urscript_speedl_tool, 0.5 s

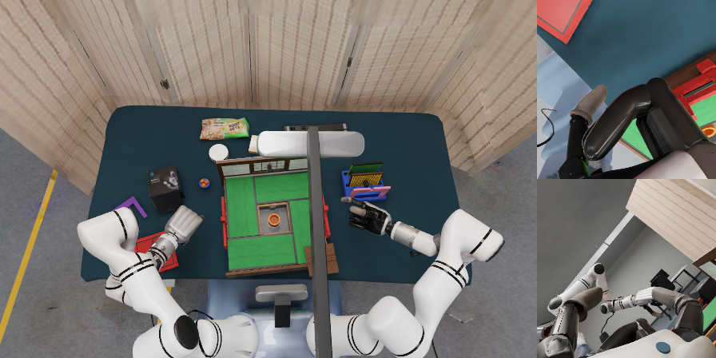R 252 981 343, -89 -43 16, -23 72 66, 53, tips 13 88 130, 5 135 152, -8 77 94, -25 82 77, -43 75 77. L -237 1096 290, 20 97 -11, 52 -1 85, 46, tips 22 90 124, 44 129 144, 34 76 79, 51 74 70, 61 80 51. Camera 1238, 1 92 40, 100 -1 0

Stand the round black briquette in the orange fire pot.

speedl(in_tool([0.000, 0.000, 0.000, 0.00, 0.00, 0.00]), a=5) # right
rq_move(106) # right
set_thumb([0.000, 0.000, 0.000]) # right
set_index([0.000, 0.000, 0.000]) # right
set_middle([0.000, 0.000, 0.000]) # right
set_ring([0.000, 0.000, 0.000]) # right
set_little([0.000, 0.000, 0.000]) # right
speedl(in_tool([0.164, -0.152, 0.057, 0.01, 0.40, -0.15]), a=5) # left
rq_move(118) # left
set_thumb([0.000, 0.000, 0.000]) # left
set_index([0.000, 0.000, 0.000]) # left
set_middle([0.000, 0.000, 0.000]) # left
set_ring([0.000, 0.000, 0.000]) # left
set_little([0.000, 0.000, 0.000]) # left
